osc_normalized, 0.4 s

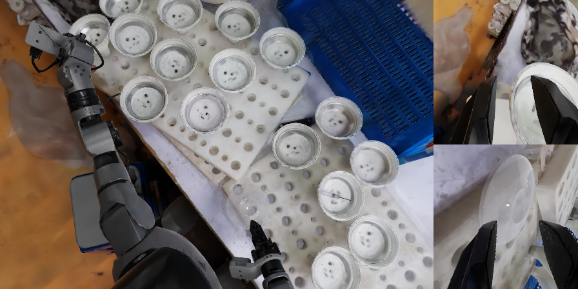R 189 -35 44, 28 75 -60, 22 56 80, 37. L 112 613 146, -5 78 -62, 87 34 36, 30. Camera 132 43 849, 15 18 -97, 77 -64 0

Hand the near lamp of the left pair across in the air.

[-0.142, 0.060, -0.109, 0.189, -0.065, -0.208, 0.07, 0.000, 0.000, 0.000, 0.000, 0.000, 0.000, 0.23]
